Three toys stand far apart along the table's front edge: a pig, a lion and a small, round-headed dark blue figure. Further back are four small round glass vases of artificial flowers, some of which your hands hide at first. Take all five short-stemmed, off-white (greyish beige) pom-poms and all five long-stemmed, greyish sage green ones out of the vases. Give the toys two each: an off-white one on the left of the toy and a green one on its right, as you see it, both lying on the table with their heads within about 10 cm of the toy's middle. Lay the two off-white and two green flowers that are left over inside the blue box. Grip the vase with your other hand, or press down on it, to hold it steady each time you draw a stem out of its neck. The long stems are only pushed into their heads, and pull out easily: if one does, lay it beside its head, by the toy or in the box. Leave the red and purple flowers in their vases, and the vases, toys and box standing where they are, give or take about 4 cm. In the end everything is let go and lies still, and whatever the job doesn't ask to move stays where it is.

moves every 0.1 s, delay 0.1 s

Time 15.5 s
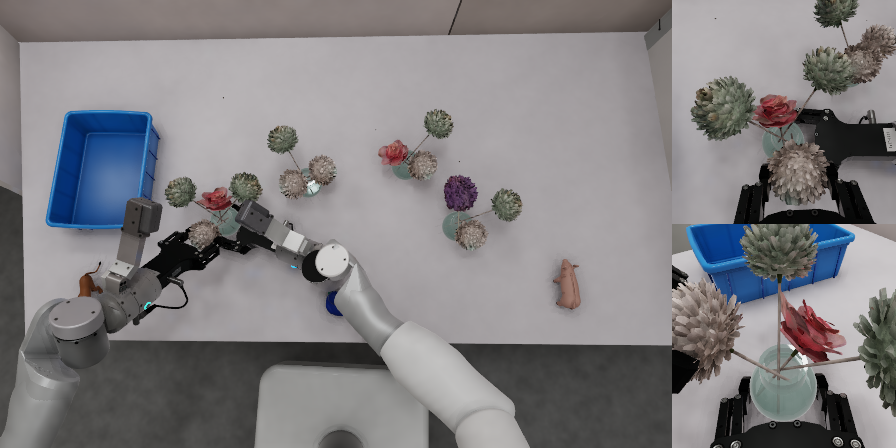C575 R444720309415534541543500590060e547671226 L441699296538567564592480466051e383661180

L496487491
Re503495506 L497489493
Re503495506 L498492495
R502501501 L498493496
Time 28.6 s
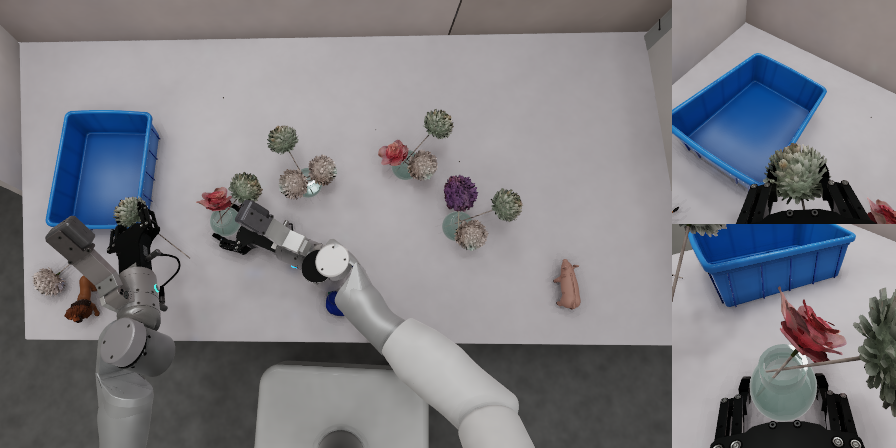C575 R444720309415534541543500590060e548670228 L411693304472549583585472545036e414687173

L488520471488508492490
L488520471489508492490
L488520472490508493490
L488523472490507493490
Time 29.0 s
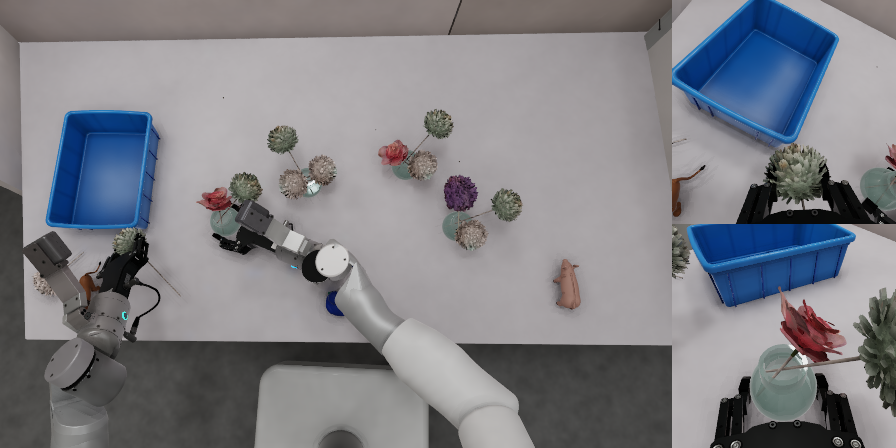C575 R444720309415534541543500590060e548670228 L408703291492566575587467538036e409683163

L488523474491505494490
L490515483494502497490
L492514487496502498490
L495515488497502498490
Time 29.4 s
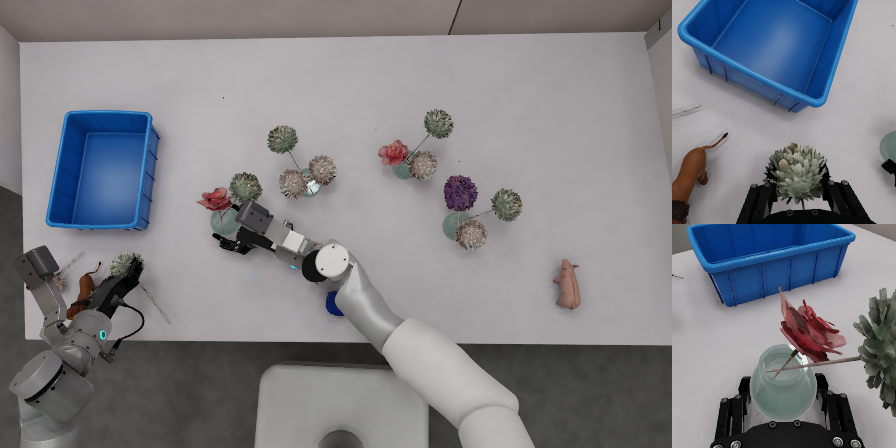C575 R444720309415534541543500590060e548670228 L405710284500572570587466536036e406680158

L493517487497501499490
L495513490e492491489
L495511492e493492491
L497511493
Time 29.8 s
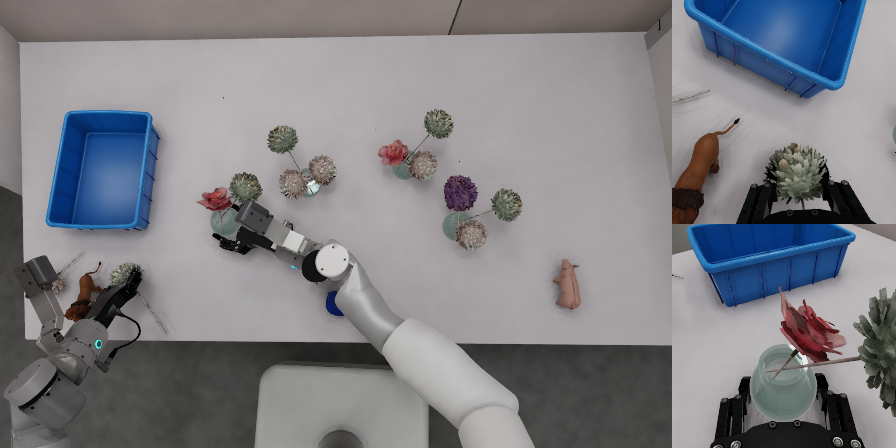C575 R444720309415534541543500590060e548670228 L403714281501573569587466536036e404678155

L498510495
L498509496
L498508496
L498508496
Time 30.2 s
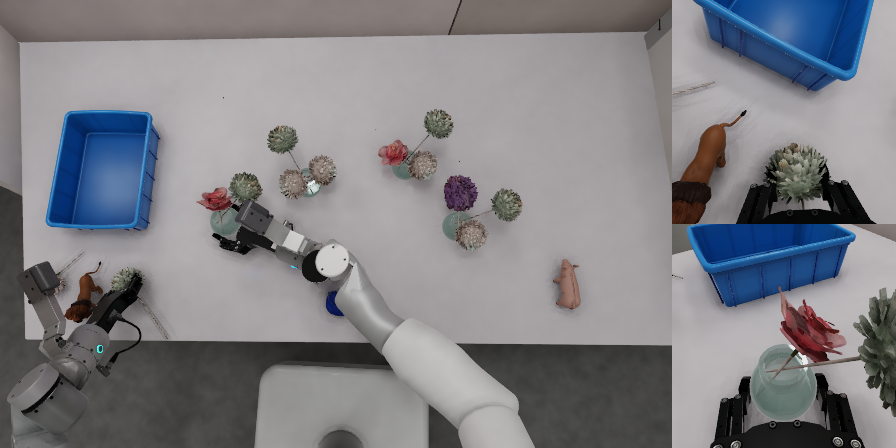C575 R444720309415534541543500590060e548670228 L402717279501573569587466536036e403677153

L499508496
L499505497
L500503498
hold
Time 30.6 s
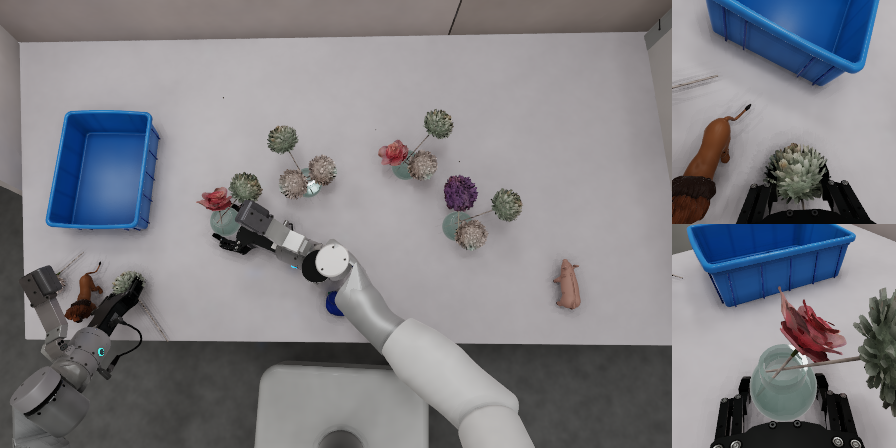C575 R444720309415534541543500590060e548670228 L402718279501573568587466536036e403676152

hold
L499501500499500500531
L499501500499500500531
L499500501500500500524
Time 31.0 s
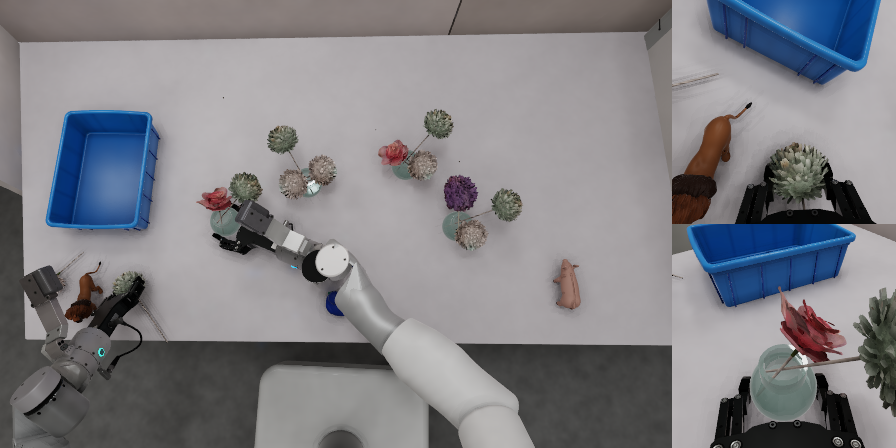C575 R444720309415534541543500590060e548670228 L402719278501573568587466536062e403676151

L500500500500500500507
L501490493
L502480487
L506466488502503499500
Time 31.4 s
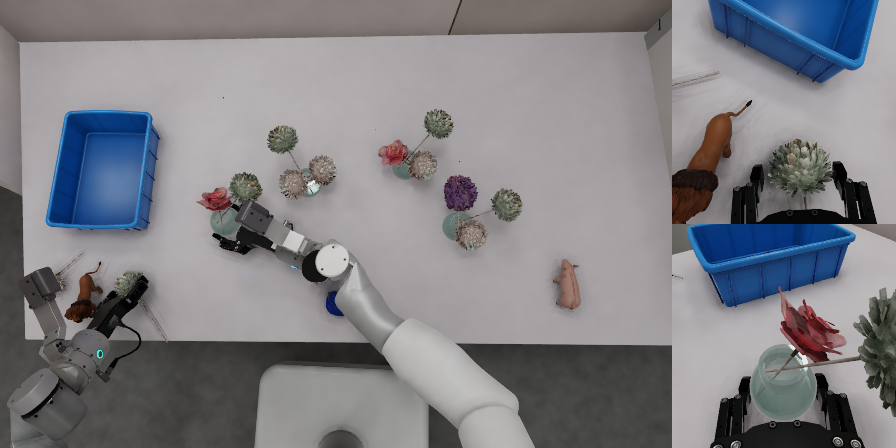C575 R444720309415534541543500590060e548670228 L402715276501574568587466536065e403676151

L510458490503506499500
L516458505505512498500
L521462519506517497500e467480515
L520471526506516497500e462476520
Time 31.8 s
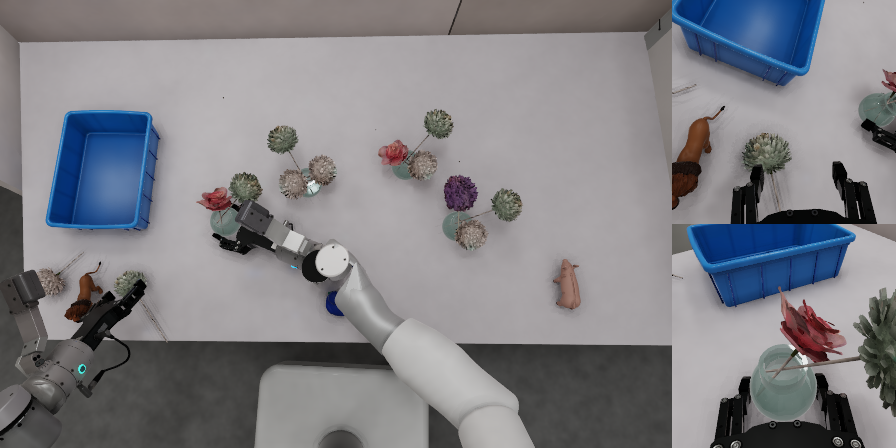C575 R444720309415534541543500590060e548670228 L411699277517569571590459518065e399672151

L517480525505515498500
L521486525505516497500
L520487527505516497500
L520490527505516497500e473475531
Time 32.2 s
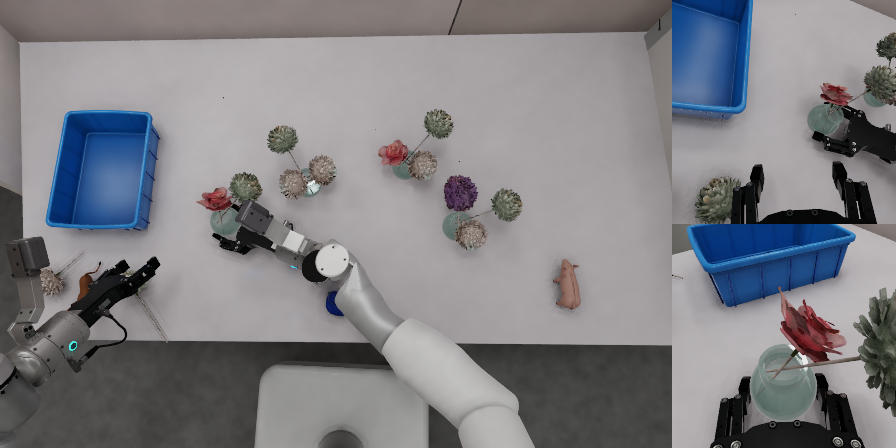C575 R444720309415534541543500590060e548670228 L420692287536562570589455494065e387664162

L520491527506517497500e474473533
L521495526505517497500
L522495527505517496500
L522495528506517497500
